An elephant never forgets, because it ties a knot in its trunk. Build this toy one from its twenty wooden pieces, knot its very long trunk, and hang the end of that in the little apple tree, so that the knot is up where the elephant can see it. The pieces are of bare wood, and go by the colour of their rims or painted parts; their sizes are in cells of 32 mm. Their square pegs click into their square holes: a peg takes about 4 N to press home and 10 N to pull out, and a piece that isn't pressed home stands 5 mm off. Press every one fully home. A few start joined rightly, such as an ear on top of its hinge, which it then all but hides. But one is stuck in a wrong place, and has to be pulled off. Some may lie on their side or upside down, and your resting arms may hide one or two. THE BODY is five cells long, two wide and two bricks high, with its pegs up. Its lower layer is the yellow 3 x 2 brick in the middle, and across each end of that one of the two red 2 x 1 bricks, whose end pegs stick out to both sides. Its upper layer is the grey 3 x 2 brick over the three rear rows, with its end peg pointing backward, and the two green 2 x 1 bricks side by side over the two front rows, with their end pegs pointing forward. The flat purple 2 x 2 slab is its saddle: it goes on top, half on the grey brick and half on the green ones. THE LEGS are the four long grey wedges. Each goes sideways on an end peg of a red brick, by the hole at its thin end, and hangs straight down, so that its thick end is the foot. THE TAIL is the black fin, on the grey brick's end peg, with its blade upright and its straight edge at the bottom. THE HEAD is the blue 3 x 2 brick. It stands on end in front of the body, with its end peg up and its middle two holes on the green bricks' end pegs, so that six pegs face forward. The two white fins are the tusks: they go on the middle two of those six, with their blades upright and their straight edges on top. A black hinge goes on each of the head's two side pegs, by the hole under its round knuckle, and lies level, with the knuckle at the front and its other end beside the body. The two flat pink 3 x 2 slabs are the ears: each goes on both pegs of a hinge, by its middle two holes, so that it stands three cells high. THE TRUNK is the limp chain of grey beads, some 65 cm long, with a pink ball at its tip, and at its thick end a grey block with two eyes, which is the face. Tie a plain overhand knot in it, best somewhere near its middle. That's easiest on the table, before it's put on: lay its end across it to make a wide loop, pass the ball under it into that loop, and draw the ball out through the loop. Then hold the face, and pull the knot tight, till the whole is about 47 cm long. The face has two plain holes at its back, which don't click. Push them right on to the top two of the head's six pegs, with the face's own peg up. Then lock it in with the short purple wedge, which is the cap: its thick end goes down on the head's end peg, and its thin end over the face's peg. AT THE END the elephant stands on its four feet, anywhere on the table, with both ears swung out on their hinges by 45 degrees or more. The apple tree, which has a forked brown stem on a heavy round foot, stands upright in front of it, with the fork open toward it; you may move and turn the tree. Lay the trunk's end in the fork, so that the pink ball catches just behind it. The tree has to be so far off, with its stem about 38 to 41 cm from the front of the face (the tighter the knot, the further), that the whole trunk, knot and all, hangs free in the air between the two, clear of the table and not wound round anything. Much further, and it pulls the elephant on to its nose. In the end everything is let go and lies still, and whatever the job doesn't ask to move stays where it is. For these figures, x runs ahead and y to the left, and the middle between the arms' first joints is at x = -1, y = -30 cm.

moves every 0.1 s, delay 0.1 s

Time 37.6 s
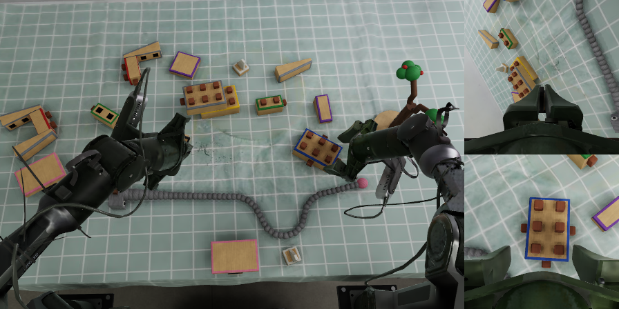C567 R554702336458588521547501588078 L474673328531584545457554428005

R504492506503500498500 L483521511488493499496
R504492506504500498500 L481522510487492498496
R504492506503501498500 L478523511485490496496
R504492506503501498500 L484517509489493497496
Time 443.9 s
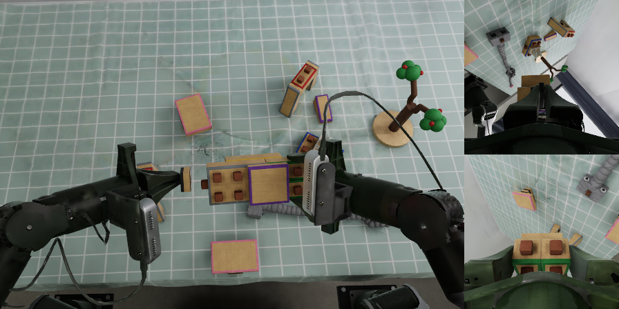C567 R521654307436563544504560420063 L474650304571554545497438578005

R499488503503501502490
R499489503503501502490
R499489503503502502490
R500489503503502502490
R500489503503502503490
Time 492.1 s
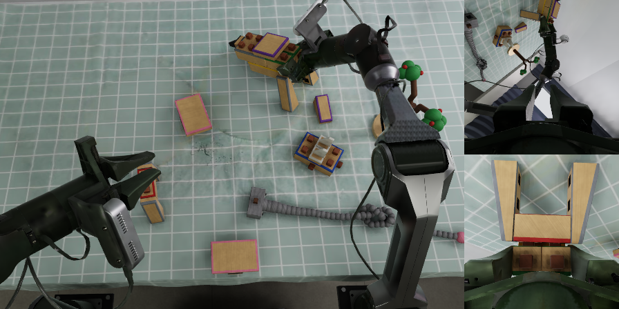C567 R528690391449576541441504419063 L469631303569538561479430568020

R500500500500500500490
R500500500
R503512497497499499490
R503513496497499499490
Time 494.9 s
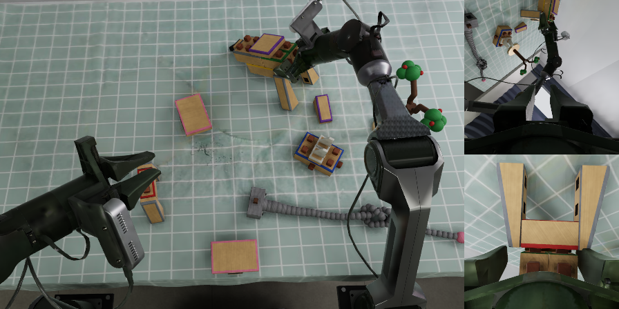C567 R529692395454579540439505421090 L469631303569538561479430568020

R497507491496498499500
R497507491496498499500
R497506491496498499500
R497506491496497499500
R497506491496497499500
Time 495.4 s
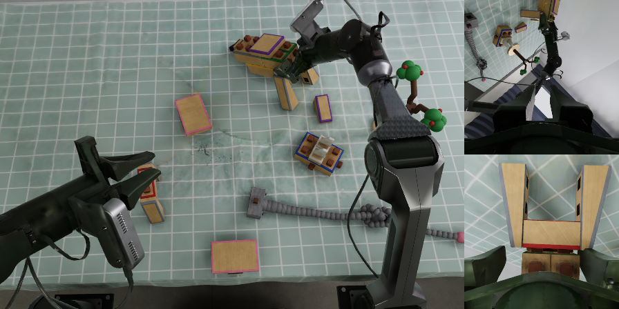C567 R529692395454579541439505421090 L469631303569538561479430568020

R497506491496497499500
R498505491497498499500
R501500489497498499500
R504494486497498499500
R509484480496497499500
R514474477497497499500
R512470475496500503500
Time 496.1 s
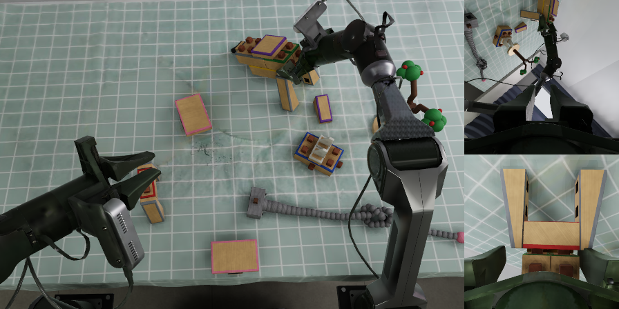C567 R532691392455581538439504421090 L469631303569538561479430568020

R508468476495502506500
R499475479493507511500
R491479481492510516500
R486481483491513519510
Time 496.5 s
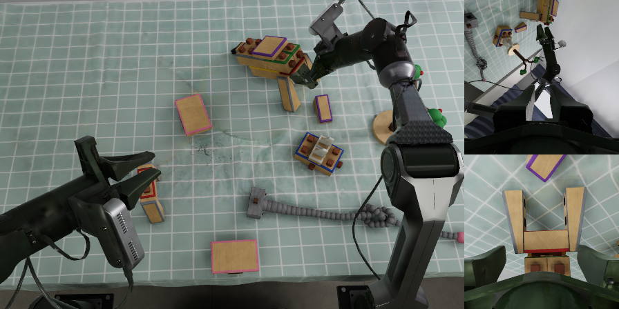C567 R537688386454582534436496423090 L469631303569538561479430568020

R485481485491514519510
R486480487491515519505
R486479488491516519500
R487479490492516519500
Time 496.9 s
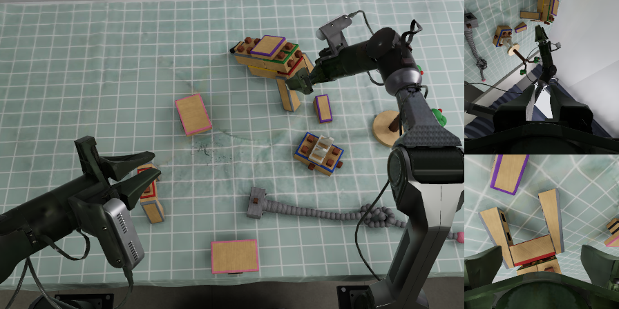C567 R536690381446579531427475436099 L469631303569538561479430568020

R488479491492516519500
R489479492492516519500
R490479492491516519500
R491479495491517518500
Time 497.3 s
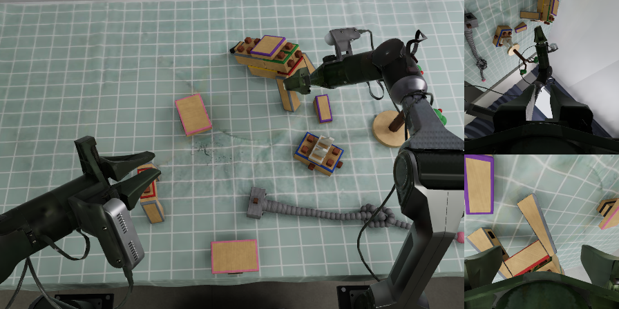C567 R535690377438573531423453457099 L469631303569538561479430568020

R491479498491517518500
R493480502492517518500
R493481505492516518500
R495482507491516518500
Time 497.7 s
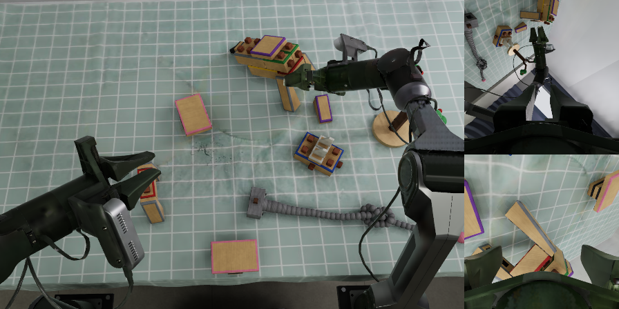C567 R535690376434567534425437479099 L469631303569538561479430568020

R495484508490516518500
R496487508489516519500
R496490508489516519500
R497490508490515519500
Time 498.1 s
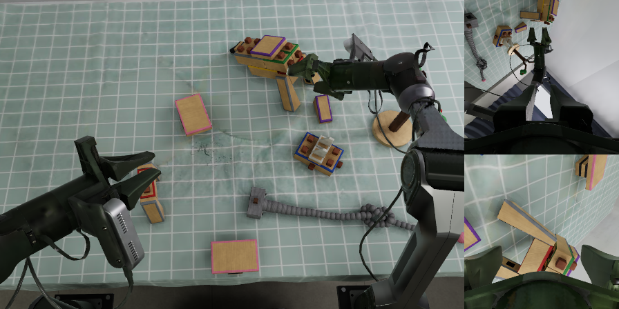C567 R536690379431562537433426498099 L469631303569538561479430568020

R497489508490515518500
R496487507493511514500
R496487507494510513500
R497487507494510513500
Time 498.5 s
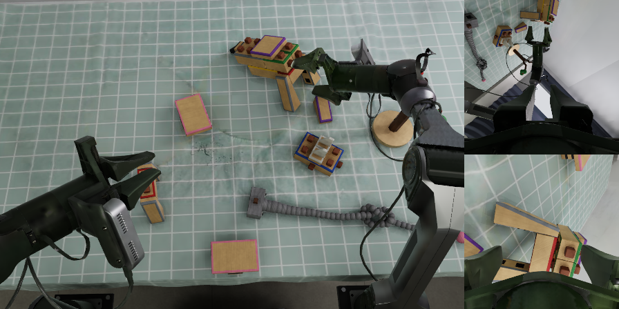C567 R538691381429557541445418518099 L469631303569538561479430568020

R497487506495509512500
R496487505496507511500
R495486504497506510500
R494486503498504508500
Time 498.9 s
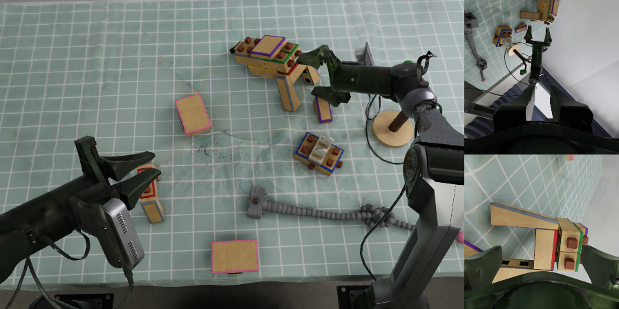C567 R539692383428554544454416528099 L469631303569538561479430568020

R493486502499502506500
R493485502500501504500
R493484502501501504500
R493484502502501504500
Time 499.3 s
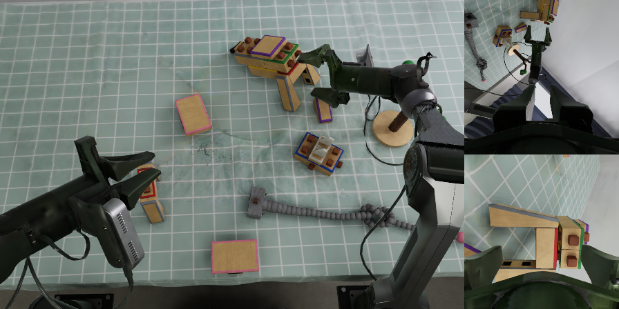C567 R539692383428553544456415531099 L469631303569538561479430568020

R493484502502500503500
R493484502502500503500
R493484501502500503500
R493484501502500503500
R493484502502500503500
R493484501502500503500
R493484501502500503500
R493484502502500503500
R493484501502500503500
R493484501502500503500
R493484501502500503500
R493484501502500503500
R493484501502500503500
R493485501502500503500
R494486501502500503500
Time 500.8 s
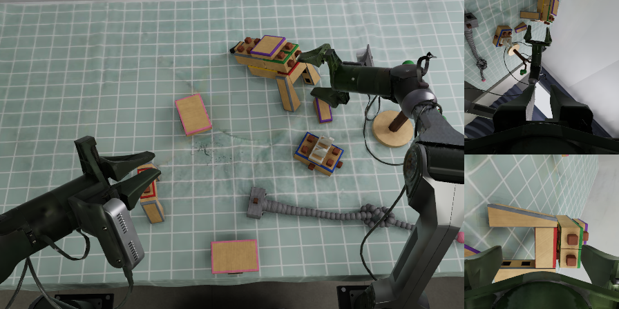C567 R539691383428552545458415531099 L469631303569538561479430568020

R495489500
R495492500
R495493499
R495493499
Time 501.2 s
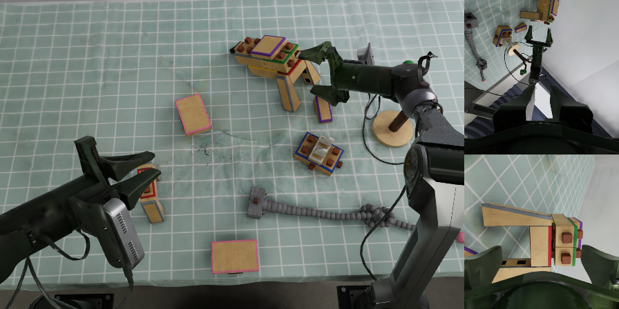C567 R539690384427551546459414531099 L469631303569538561479430568020

R496493499
R496493499
R495493499
R495493499
R495493499
R496493499
R494492501
R490490505501498502500
R489488506501498503500
R491490505501498502500
R494497502
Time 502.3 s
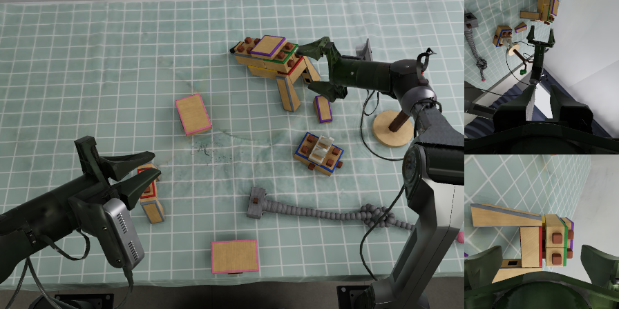C567 R537687385426549546460413529099 L469631303569538561479430568020

R496500501
R497501500
R497501500
R497501500
R497501500
R497501500
R498501501
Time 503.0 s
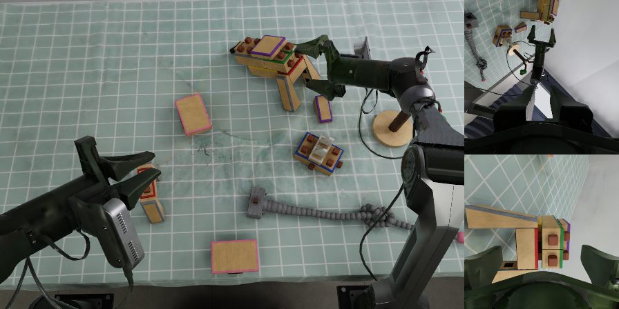C567 R536687385426549545460413529099 L469631303569538561479430568020

hold
hold
hold
hold
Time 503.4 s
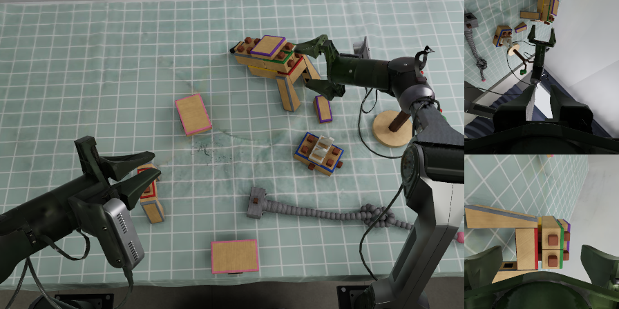C567 R536687385425549545461413529099 L469631303569538561479430568020

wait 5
R499501500
R497502501
R494504503
R492505506
R490506508
R490506509
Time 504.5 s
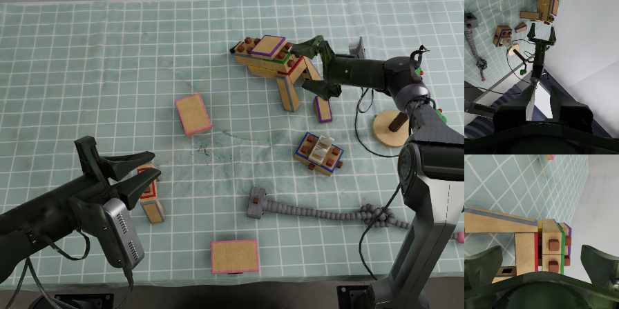C567 R533689386424549543460413529099 L469631303569538561479430568020

R491506510
R493505510
R495504509
R496503508
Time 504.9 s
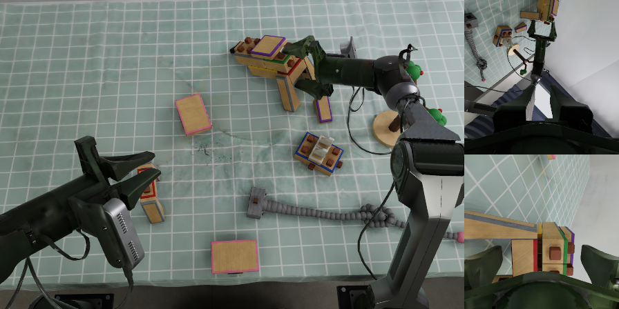C567 R529690387424549543460413529099 L469631303569538561479430568020

R496502508
R496502508
R498502507
R498502506
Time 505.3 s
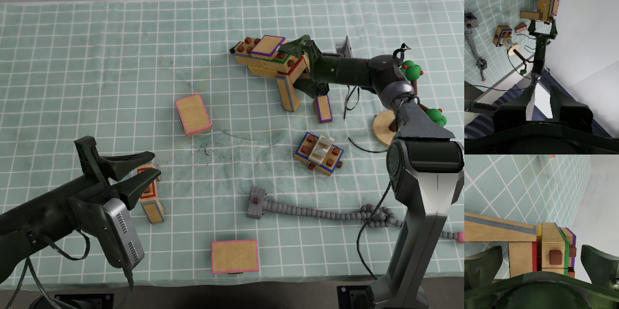C567 R527692389425549543460413529099 L469631303569538561479430568020

R499501506
R500500505
R501500505
R501500504
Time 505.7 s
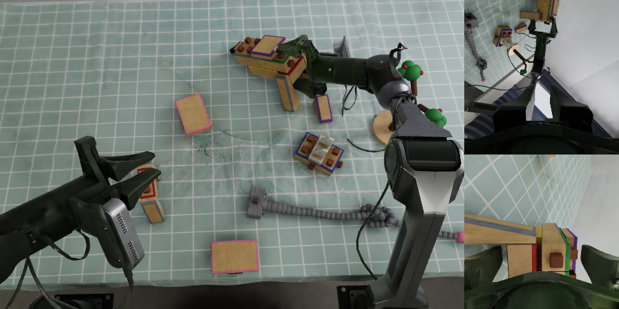C567 R527692389425549543460413529099 L469631303569538561479430568020

R502499504
R502499504
R502499504
R502499503
R502499503
R502500503
R502500503
R502499503
R502500503
R502500503
R502500503
R502500503
R502500503
R502500503
R501500501
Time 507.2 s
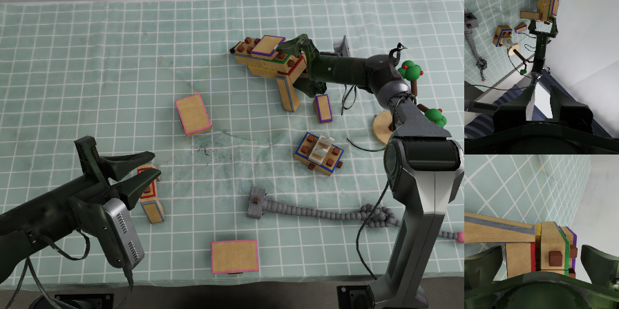C567 R527692390425549544460413529099 L469631303569538561479430568020

hold
hold
R500500500500500500460
R500500500500500500460
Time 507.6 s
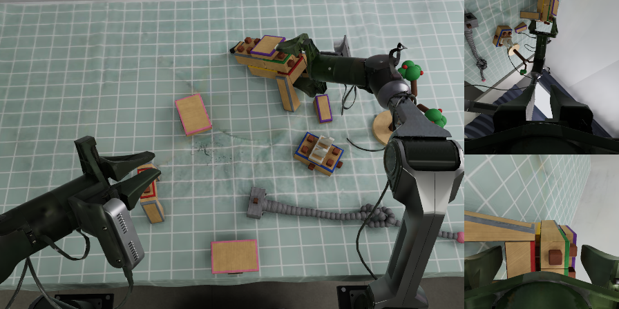C567 R527692390425549545460413529092 L469631303569538561479430568020

R500500500500500500460
R500502499500500500460
R501502499500500500460
R501502499500500499460
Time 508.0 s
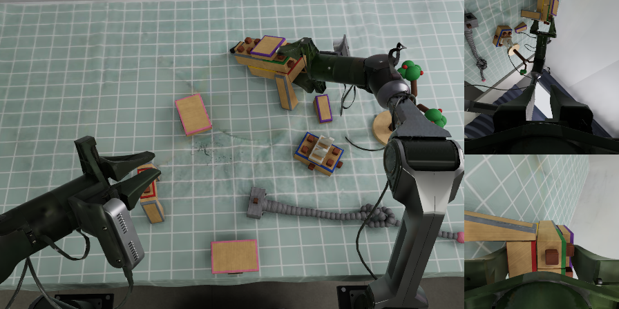C567 R526692390425548545461413529074 L469631303569538561479430568020

R500502499
R500502499
R501502499
R501502499
R501502499
R501502499
R501502499
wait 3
R500497499 L495500499499497501540
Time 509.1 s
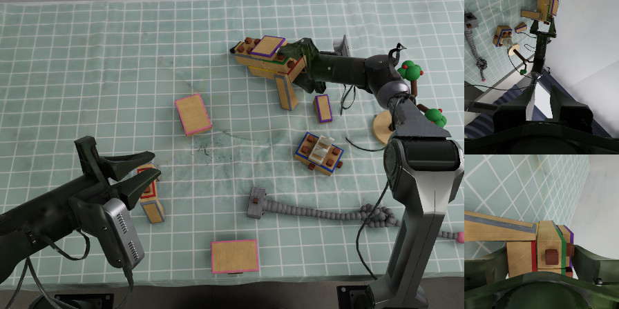C567 R526692390425548545461413529074 L469631303569538561479430568020

R500493499 L490500498498495502540
R500484499 L481505501498489502540
R500474499 L476511503498485503534
R496464494502498499490 L481518508500485501521
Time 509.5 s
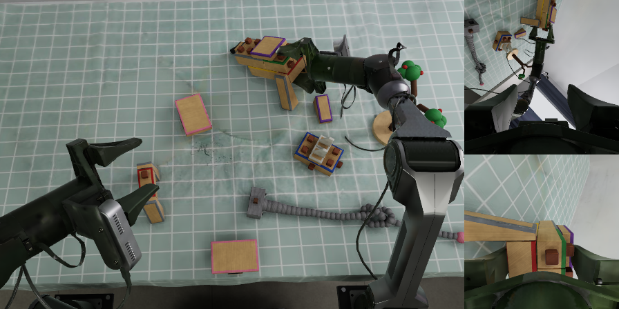C567 R527691390426550545460413530074 L466631303564541565476430568073

R492456491505496499490 L487523514503486500507
R485451483509492498490 L498519512507492498500
R479447476512490498490 L506513508510497496500
R476448475513489499490 L510507504510501495500
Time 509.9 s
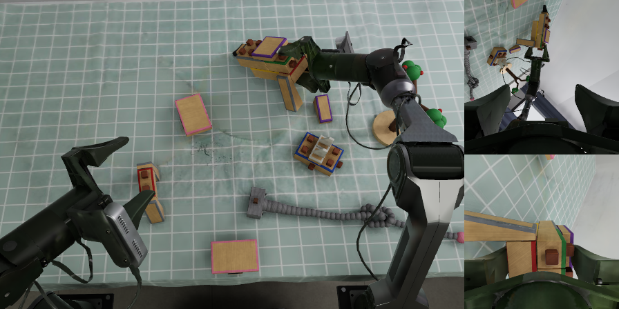C567 R526686386428554543455416529074 L462638305555540573469428562087

R475450472514488498490 L515504497510505494500
R476452469514487498490 L519502490510508494500
R477453469514487498490 L521502487509509494500
R478454467515487498490 L522502483508511494500
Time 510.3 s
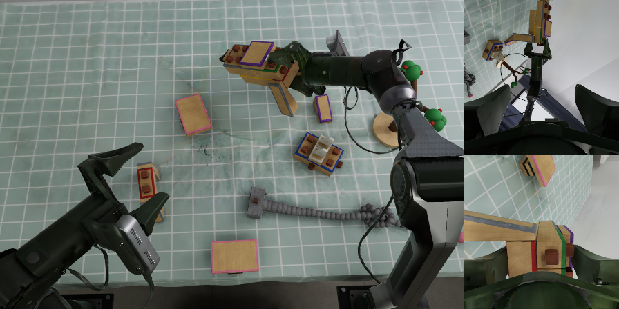C567 R520678376425554539448416515074 L468641303562530573469424557087

R478455465516487498490 L523503479508513494500
R479457466516488498490 L523503477507513494500
R480459464516488498490 L518507481505511495500
R481460463516487498490 L514511485504509496500
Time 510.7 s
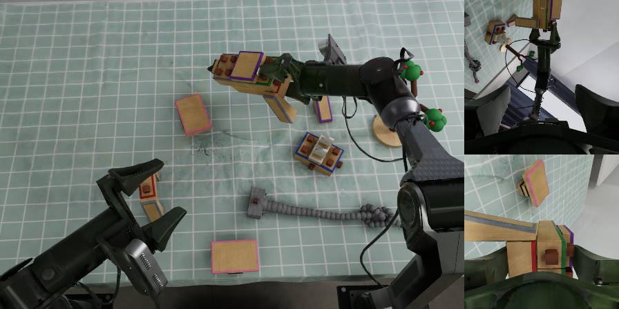C567 R514671363423554535442419497074 L476643297574520564473421555087

R483462465515488499490 L510513488503508497500
R483463463515488499490 L502522497501503499500
R484464461515487499490 L494529507499498501500
R485466463515488499490 L490531512498496502500
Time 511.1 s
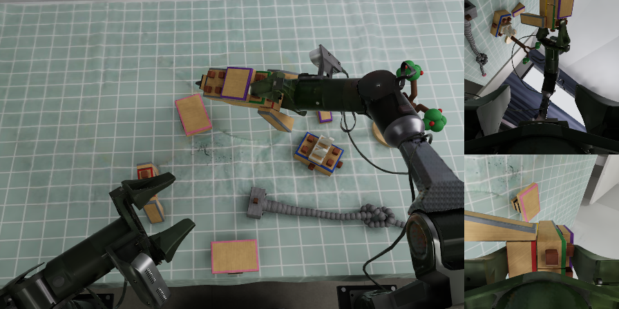C567 R511666351422554532439423480074 L477650295577519561475421556087

R485468461515487499490 L487532513496495503500
R486470459516487499490 L487533512495496503500
R487471461515488500490 L488532511495496503500
R488473460515487500490 L493525509496498502500
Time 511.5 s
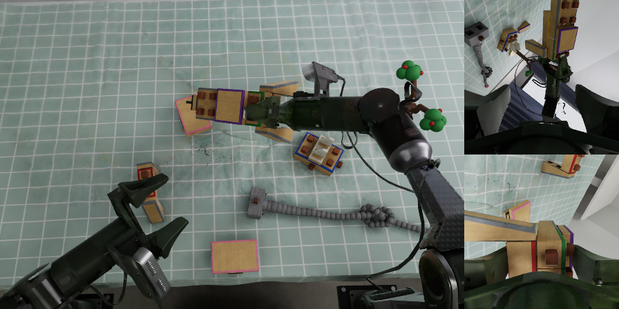C567 R508662338420554528439429463074 L473660298571524566473422557087

R489474459515487500490 L498518507496500501500
R490476462514488500490 L502513506497501501500
R491478460515488500490 L504510505
R492479459515487500490 L506509505
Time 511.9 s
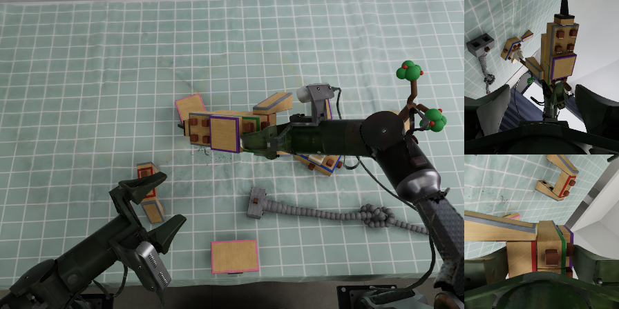C567 R506661327419554525442436450074 L472663300570526566473423558087

R493480462515488500490 L506508505
R494481467513489501490 L505506505
R495482472512491502490 L503504504
R495483477510492502490 L502503504
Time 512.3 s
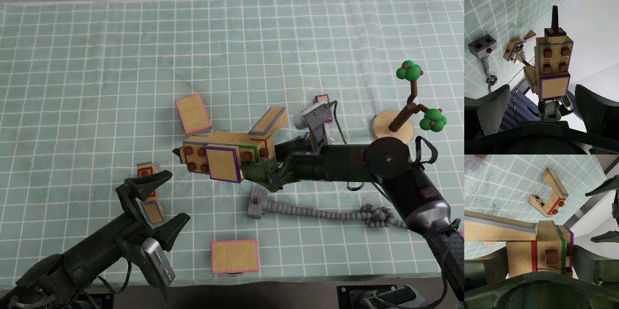C567 R506660314418554522447444436074 L474665302571527565475423559087

R495483480509493503490 L502502503
R495483484508494503490 L502502503
R496483487507495503490 L502502503
R495482489506496503490 L501501502
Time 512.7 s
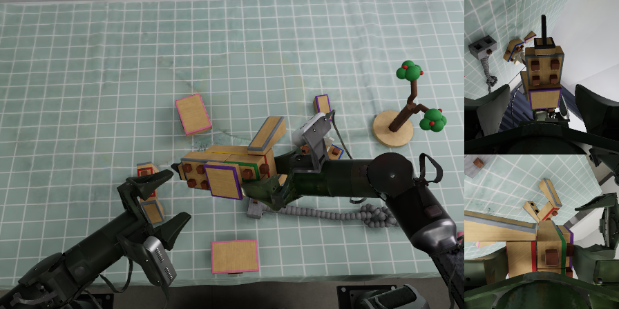C567 R506661308418554520450450429074 L474665302571527565475424559087

R496483490506496504490 L501501502
R496483490506496504490 L501501502
R496483490506496504490 L501501502
R495482492506497504490
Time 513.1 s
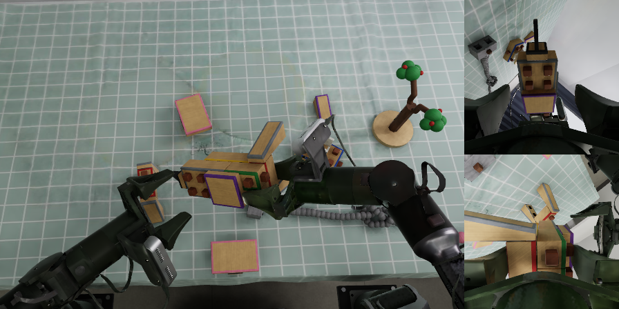C567 R507661305418554519452452427074 L474665302571527565475424559087

R495481495505497504490
R495482498504498504490
R495482499504499504490
R496482500504499505490
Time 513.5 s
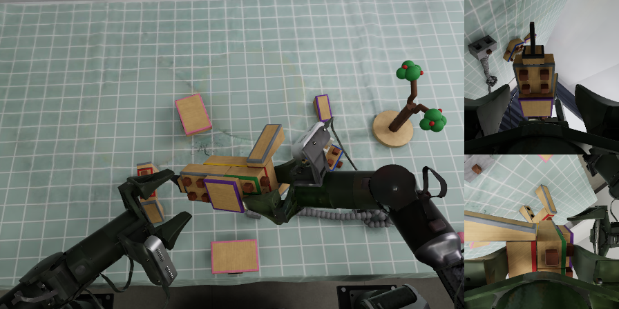C567 R506661304418554518453453425074 L474665302571527565475424559087

R496481500503499505490
R496481500503499505490
R495481500503499505490
R495481500503499505490
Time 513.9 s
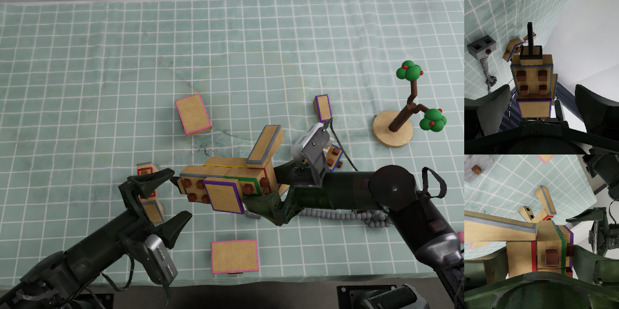C567 R506662303418554518453453425074 L474665303571527565474424559087

R495481500503499505490
R495481500503499505490
R495481500503499505490
R496482501503499504490
R497485501503500503490
R498491501
R499494501
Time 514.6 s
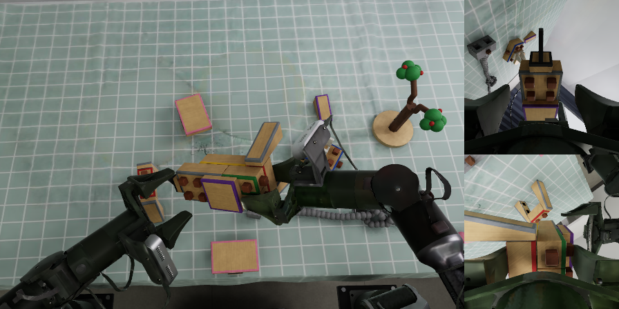C567 R505658303416551518455454424074 L474665303571527565474424559087

R499495502
R499495502
R499495502
R499495502
R499495502
R500496502
R500498501
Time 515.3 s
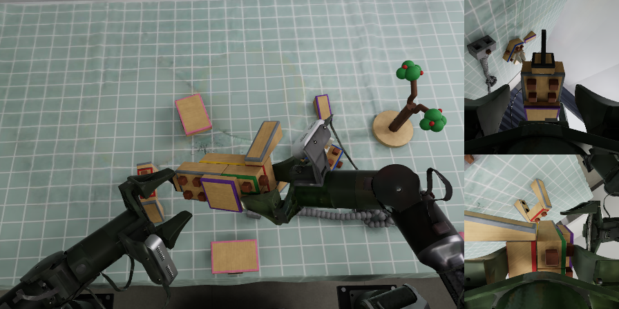C567 R505658303416551518455454423074 L474665303571527565474424559087

hold
hold
L501500501
L502500503
L505500507501501500500
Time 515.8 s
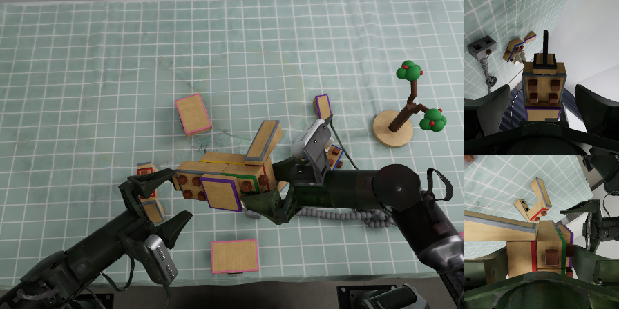C567 R505657303416551518455454423074 L474666303571528565474424560087

L508499510
L511498511
L513497511
L509496509502500500500
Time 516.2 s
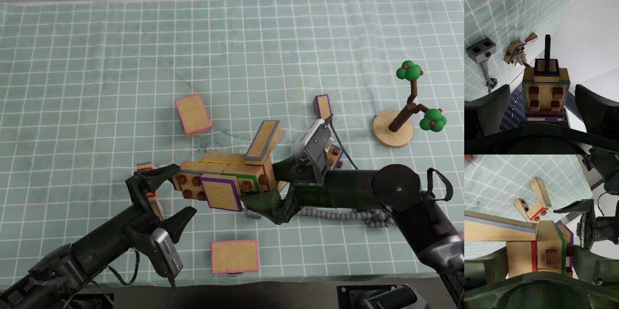C567 R505657303416550518455454423074 L477668306571528565475424560087

L508497508
L509498505
L510497504
L509496503
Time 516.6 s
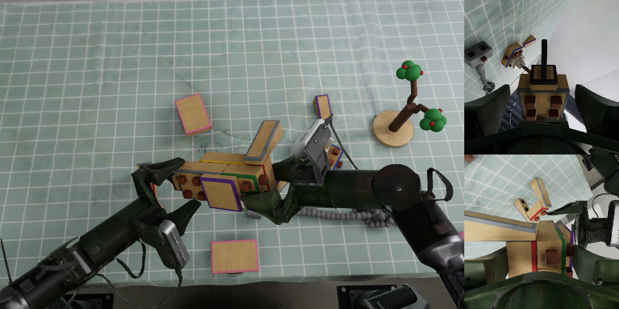C567 R505657303416550518455454423074 L478668309570529566475424560087

L508496503
L507496503
L505495500
L502494497
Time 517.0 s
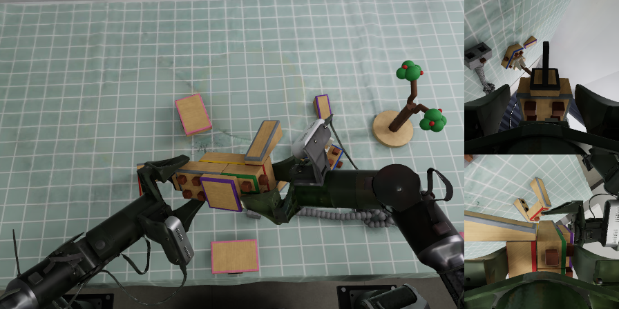C567 R505657303416550518455454423074 L480669310570529566476424560087

L501494497
L502494497
L501495497
L501495497
L501495497501501499460
L501495497501501499460
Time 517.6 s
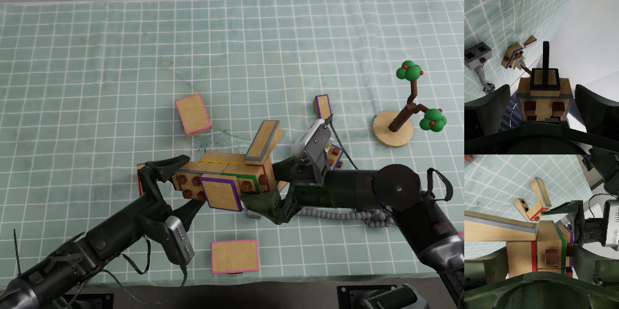C567 R505657303416550518455454423074 L480669310570529566476424560080

L502494497501501499460
L502496497501501499460
L502496498501501499460
L502496498501502499460
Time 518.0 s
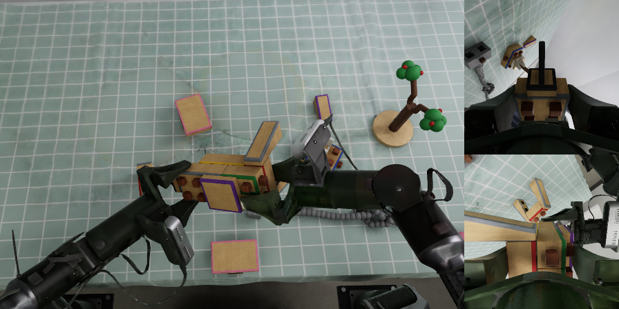C567 R505657303416551518456454423074 L480669310569529566475424560063

L502496498
L502496498
L502496498
L502496498
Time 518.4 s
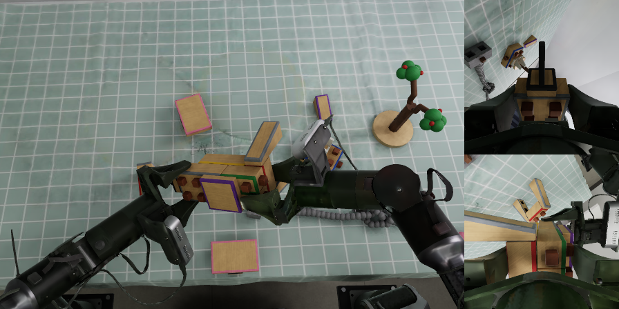C567 R505657303416551518456453424074 L480669310570529565475424560063

L502496498
L502496498
L502496498
L502496498
L502496498
L502496498
L502496498
L502497498
L502496498
L502496498
L502497498
L502497498
L502497498
L502497498
L502497498
L502497498
L502497498
L502497498
L502497498
L502497498
L502497498
R500500500500500500527 L502497498
R500500500500500500527 L502497498
